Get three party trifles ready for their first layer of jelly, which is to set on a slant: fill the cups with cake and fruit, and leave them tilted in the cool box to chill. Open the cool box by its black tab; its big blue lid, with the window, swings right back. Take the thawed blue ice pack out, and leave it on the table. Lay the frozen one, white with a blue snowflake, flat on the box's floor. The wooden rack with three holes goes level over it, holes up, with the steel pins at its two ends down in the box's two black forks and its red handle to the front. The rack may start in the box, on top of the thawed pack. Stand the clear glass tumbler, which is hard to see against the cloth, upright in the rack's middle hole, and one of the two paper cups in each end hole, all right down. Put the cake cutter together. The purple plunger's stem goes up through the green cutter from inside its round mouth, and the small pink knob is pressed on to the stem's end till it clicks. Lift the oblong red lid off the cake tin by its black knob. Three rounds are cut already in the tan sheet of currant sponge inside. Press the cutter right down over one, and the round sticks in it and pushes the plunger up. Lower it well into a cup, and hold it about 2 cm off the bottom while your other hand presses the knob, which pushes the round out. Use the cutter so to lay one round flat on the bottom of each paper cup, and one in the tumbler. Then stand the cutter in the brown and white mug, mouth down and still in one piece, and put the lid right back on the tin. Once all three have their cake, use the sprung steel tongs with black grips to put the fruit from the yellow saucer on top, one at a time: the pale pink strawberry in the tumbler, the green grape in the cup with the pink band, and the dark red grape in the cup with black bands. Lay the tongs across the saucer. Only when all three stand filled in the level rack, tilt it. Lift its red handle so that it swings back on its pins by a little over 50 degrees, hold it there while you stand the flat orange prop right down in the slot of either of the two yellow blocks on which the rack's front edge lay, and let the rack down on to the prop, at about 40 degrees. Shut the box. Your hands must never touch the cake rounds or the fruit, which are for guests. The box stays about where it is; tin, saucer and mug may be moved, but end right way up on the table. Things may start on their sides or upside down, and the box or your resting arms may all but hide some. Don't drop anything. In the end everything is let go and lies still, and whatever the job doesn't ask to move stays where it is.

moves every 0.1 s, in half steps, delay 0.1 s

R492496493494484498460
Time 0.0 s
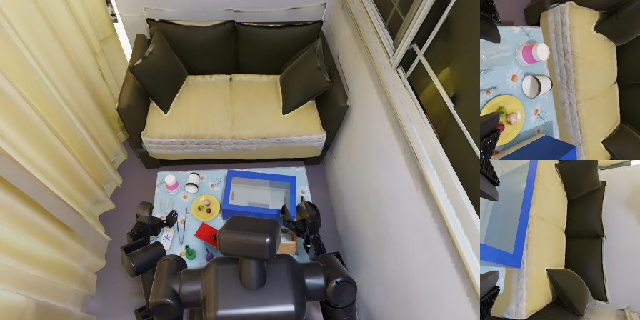C556 R559788384480523595598503520082e584766239 L422789379517556581598500479083e437782262

R485490489488466497460
R487478487484456493460e611486544
R487476487485450489465e622484563
R487480487485448485482
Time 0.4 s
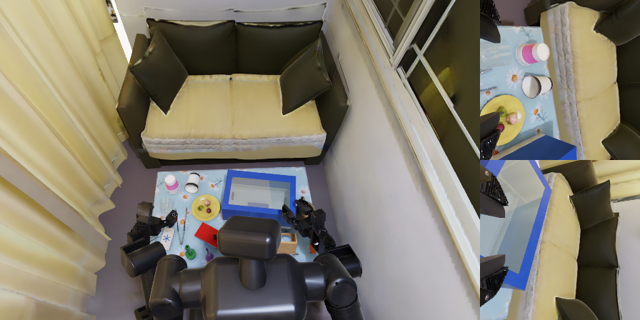C556 R554787379453536581587505548039e598764246 L422789379517556581598500479083e437782262

R487486487483450485490
R483496485481454481500
R483506483482456477500
R477512478480468475500
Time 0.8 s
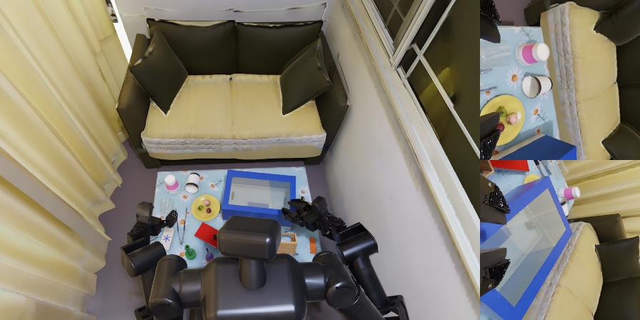C556 R549786375436550558569505572030e615761261 L422789379517556581598500479083e437782262

R473522478478482472500
R469520478484496477500
R469516482487506479500e484532583
R473514484491512485500e461548569
